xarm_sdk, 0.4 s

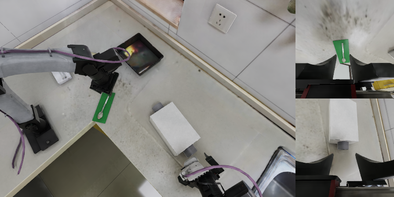R 436 -217 83, 32 78 -54, 91 -8 41, 80. L 321 246 64, 15 9 -98, 54 -84 1, 46. Camera 284 -114 725, 24 30 -92, 79 -61 0
right.set_servo_cartesian([436.0, -216.5, 83.5, 142.9, -47.0, 113.7])
right.set_gripper_position(785)
left.set_servo_cartesian([320.6, 246.5, 64.1, 179.7, -10.2, 32.9])
left.set_gripper_position(448)

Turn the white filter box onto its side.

right.set_servo_cartesian([438.3, -208.5, 68.0, 140.4, -47.8, 118.0])
right.set_gripper_position(784)
left.set_servo_cartesian([320.7, 246.4, 64.0, 179.6, -10.1, 32.8])
left.set_gripper_position(438)
